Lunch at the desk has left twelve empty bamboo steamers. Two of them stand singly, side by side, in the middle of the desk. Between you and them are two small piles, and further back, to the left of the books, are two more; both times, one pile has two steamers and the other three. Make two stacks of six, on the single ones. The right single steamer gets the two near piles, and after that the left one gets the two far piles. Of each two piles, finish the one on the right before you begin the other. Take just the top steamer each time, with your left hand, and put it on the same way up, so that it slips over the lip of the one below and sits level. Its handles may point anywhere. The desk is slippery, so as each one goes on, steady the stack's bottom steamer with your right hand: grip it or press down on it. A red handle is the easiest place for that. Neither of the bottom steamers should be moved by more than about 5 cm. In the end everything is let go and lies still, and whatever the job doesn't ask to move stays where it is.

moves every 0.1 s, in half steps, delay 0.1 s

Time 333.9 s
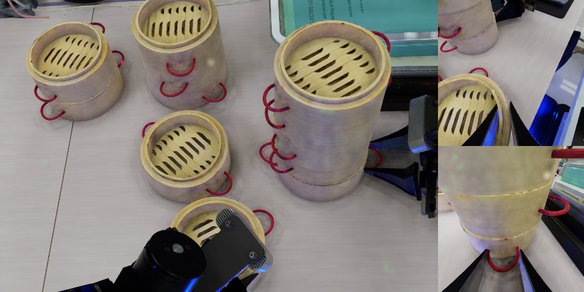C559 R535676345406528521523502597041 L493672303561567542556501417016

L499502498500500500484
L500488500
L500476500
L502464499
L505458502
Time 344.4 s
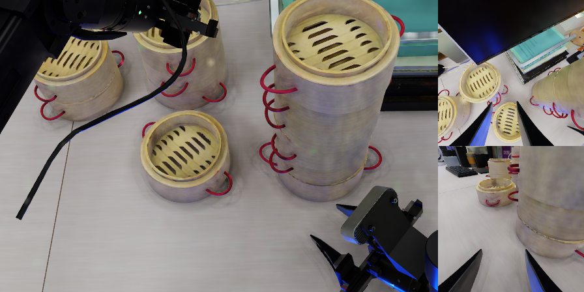C559 R516673319431530566569500573055 L476620367536574557586498449035

R469496510501522502500 L469514542504486500500
R454500511501524502500 L464520549504484500500
R444504509500526500500 L455532558503480501500
R448508517500528500500 L455532558504480503500
R449508523500528500500 L458530556504480503500
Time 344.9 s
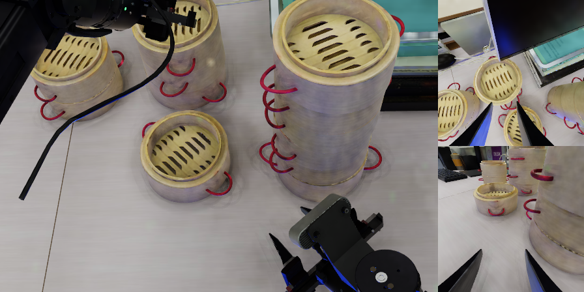C559 R503672320441529576579500561055 L466628377527576559592499460035

R457506521500524500500 L464524549503484501500
R465506519500520500500 L468516544504486500500
R469506519499518498500 L473508540505488502500
R476506519499516498500 L478506537505488502500
R481504516500514500500 L482504531505490502500
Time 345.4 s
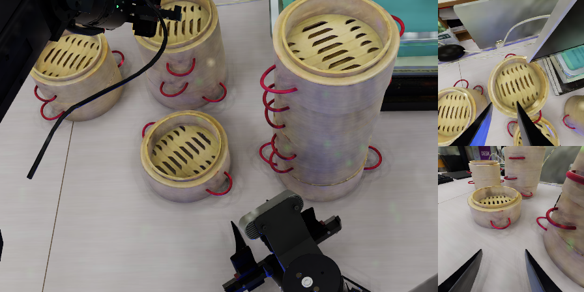C559 R492673325452528583587499550055 L459637385519578559596499471035

R489506510500510500500 L487498524505494502500
R491504509500508500500 L488494521507494501500
R492502511500508500500 L490494520507494501500
R492502511500508500500 L488496521505494502500
R491502509500508500500 L490498520504494500500
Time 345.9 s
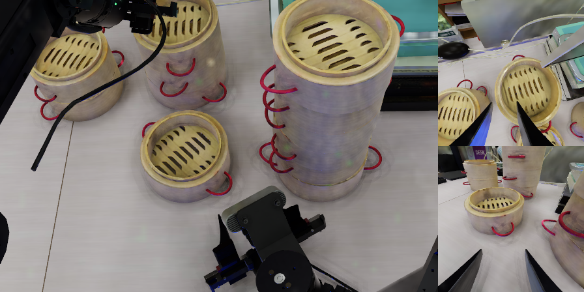C559 R488674327457529585589499545055 L456639388517579560597499475035

R491502509500506500500 L489498519504494500500
R493502508502506499500 L489498519505496502500
R498502505 L493494517505496502500
L495488513505498502500
L496486511507498501500
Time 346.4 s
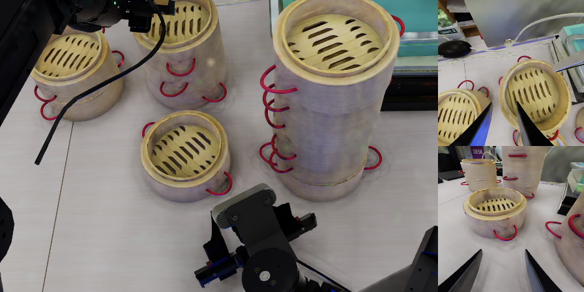C559 R486674328459529587590499543055 L454641390515579559597499477035

L497490508505498502500
L497490508505498502500
L497488508507498501500
L499488507
L500490504
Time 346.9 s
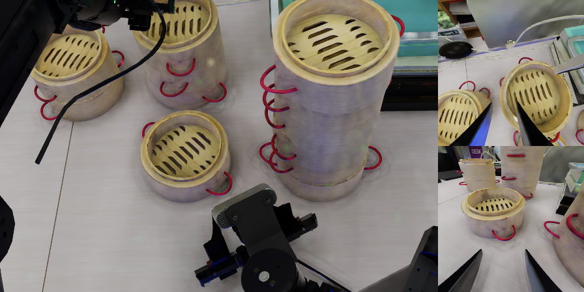C559 R486674329460529587591498542055 L454641391514579560598499478035

L499492503
L501494502
L500494500
L500496500
hold
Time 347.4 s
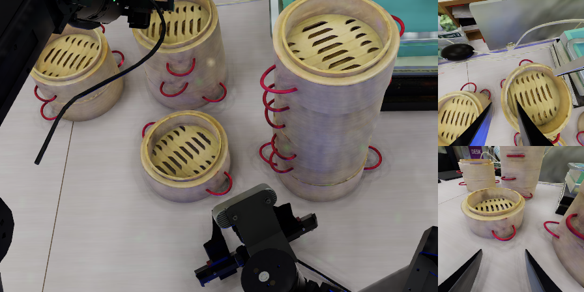C559 R486674329460529587591498542055 L454640391514578561598500478035

hold
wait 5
R496504506 L498512505
R491506513 L495522509
R487508524 L498536519
R485508529 L501548529
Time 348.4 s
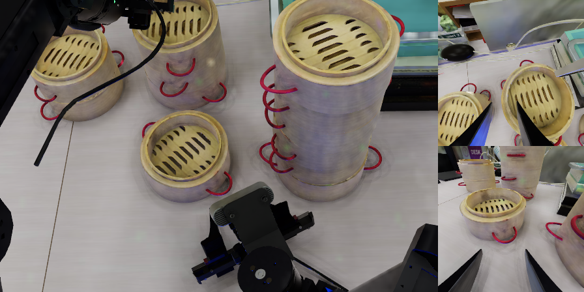C559 R485675330461528588591499541055 L454641392514577562598500479035

R487508529 L504546527
R488506526 L503532521
R491506518 L502512513500502500494
R493506512 L502502508500502500494
R496506506 L500502504500500500466
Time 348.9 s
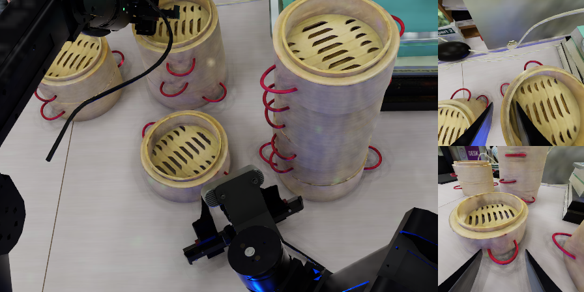C559 R482675337461527588591500541055 L454649396513578562598500479032

R499504503 L500506500498500501469
R500504500 L500506500498500501483
R500504500 L500506500498500501486
L500506500498500501486
L499506498498500501486
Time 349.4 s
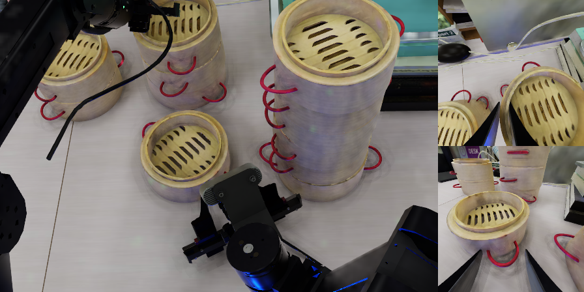C559 R482676337460528587591499541055 L454648397514577562598500479014

L499488498
L499470498
R500500500500500500477 L494464470500508500490
R500500500500500500477 L491460444502516499490
R500500500500500500487 L492462451504516498490
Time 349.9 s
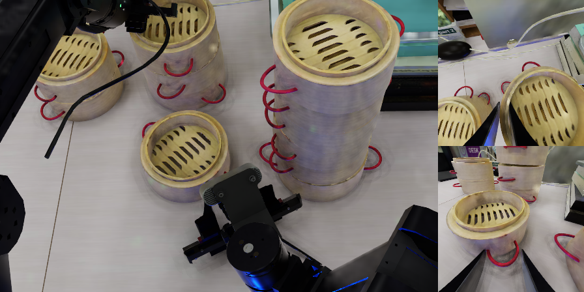C559 R482676337460529587591499542043 L453646393514579559597501477014

R500500500500500500491 L495464449505518497490
R500500500500500500491 L499474438505520496490
R500500500498500501491 L503474447506518495490
L507474450509518496490
L510482439507522496490
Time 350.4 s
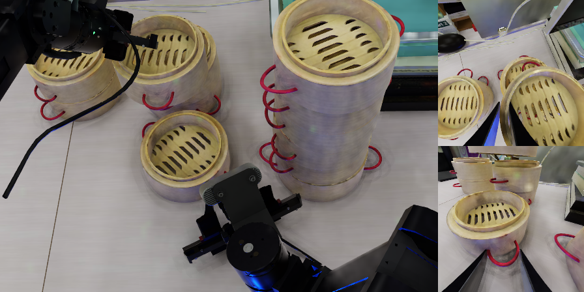C559 R482676337460529587591499542041 L451643380521580556594500466014

L508482454505516497490
L511488459507516496490
L513500449506518495490
L521512447505518496490
L523512460506516495490
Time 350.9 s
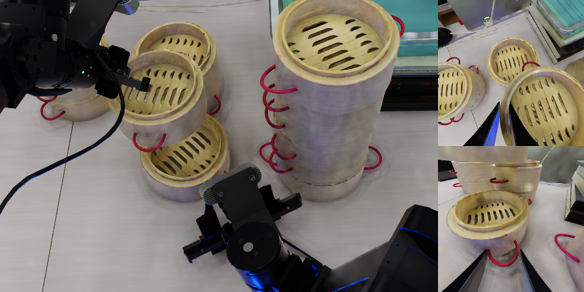C559 R482676337460529587591499542041 L452645365528580553589500454014

L519504480507510496490
L519504489506508495490
L514506493506506495490
L514510493506506495490
L515504495506504495490
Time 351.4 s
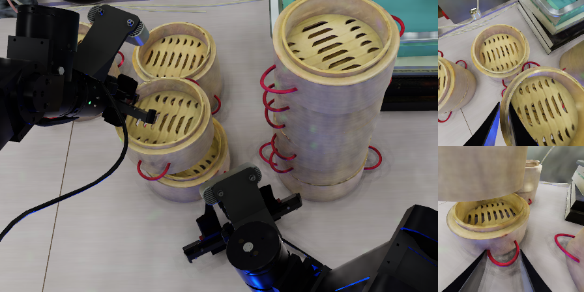C559 R482676337460529587591499542041 L454651359531580551586499449014

L513498500506504495490
L512498503506504495490
L511500504505504496490
L512502503505504496490
L512506501
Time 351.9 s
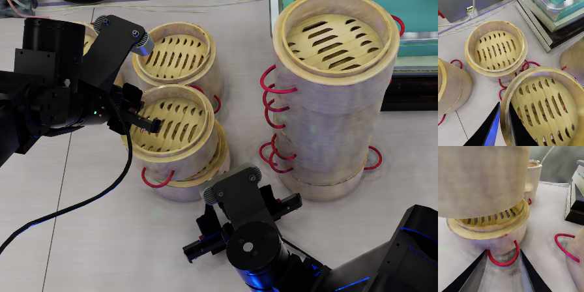C559 R482676337460529587591499542041 L455653359532579552585500448014

L509506500
L505504497
L505504496
L505504496
L505504496
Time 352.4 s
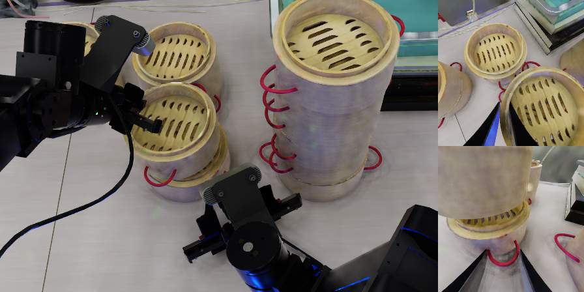C559 R482676337460529587591499542041 L456653359533577554585500447014

L505504496
L503504496
L503502496
L503502496
L503502496
L503502496
L503502496
L503502496
L503502496
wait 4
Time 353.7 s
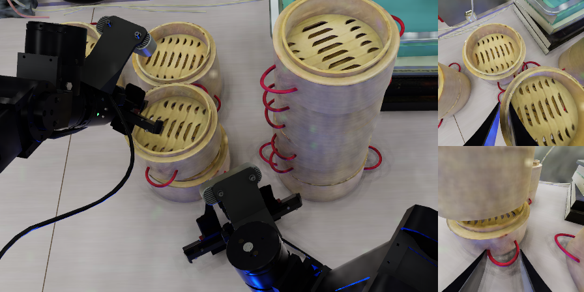C559 R482676337460529587591499542041 L456654359534577554585499447014

L500508496502500504490
L503514492504500505490
L503520496504498505490
L498522501
L492520506502496504490
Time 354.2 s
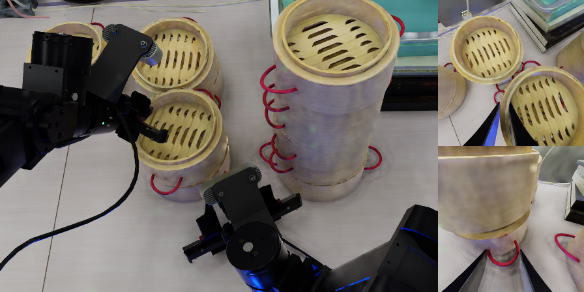C559 R482676337460529587591499542041 L458655357535576554584500445014

L490516512504496505490
L488514517505494506490
L487516520505492506490
L485516520505492506490
L485514519504492507490
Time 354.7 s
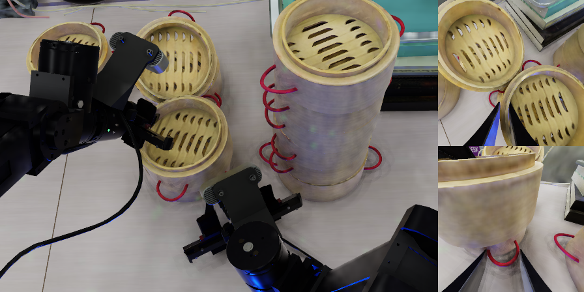C559 R482676337461529587591499542041 L460658356538576553582499443014

L482516513502492508490
L481516511502492508490
L481516511502492508490
L479516512502492508490
L481516511502492508490
L481516511502492508490
L481516511502492508490
L484510508500492509490
L487506504499492507490
L487504502496492506490
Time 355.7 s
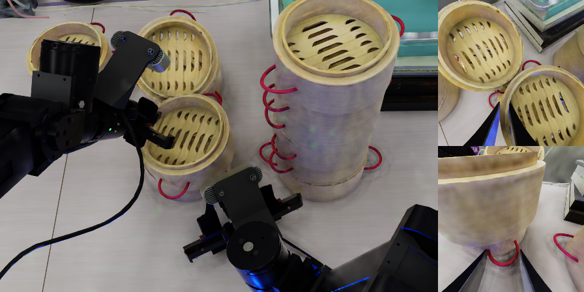C559 R482676337461529587591499541041 L461658357538575554582499443014

L489500501495492504490
L489496501497494504490
L487492506500494504490
L488488508502494504490
L489486510504494503490
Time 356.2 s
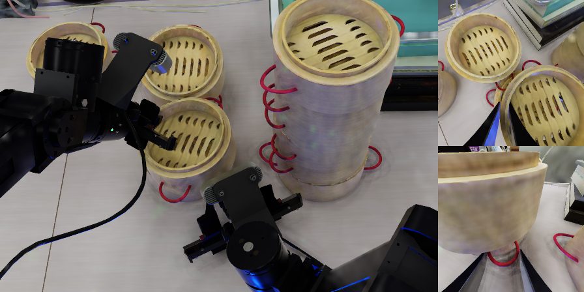C559 R482676337461529587591499541041 L461658355537578551583497444014

L488482512506494504490
L489478514506494504490
L491474513506494504490
L492468515507494501490
L494462519511496499490
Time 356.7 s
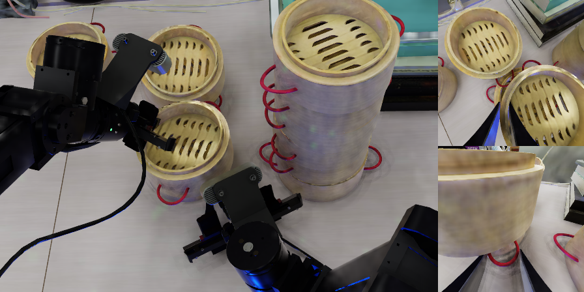C559 R482676337461529587591499541041 L460658354535580548583497445014

L495456522513496498490
L495454522513496498490
L494454521511496499490
L494464519511496499490
L494470519511496499490
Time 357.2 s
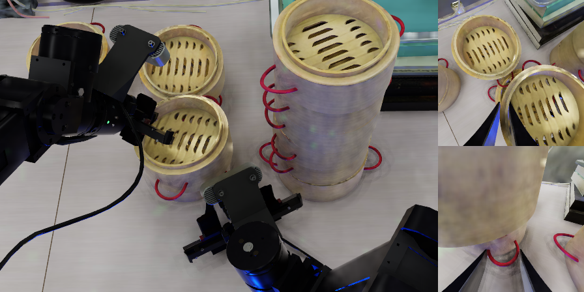C559 R482676337461529587591499541041 L460654354535580548583497445014

L494474521511496499490
L494474521513496498490
L494474521513496498490
L495474522513496498490
L495480518509498500490
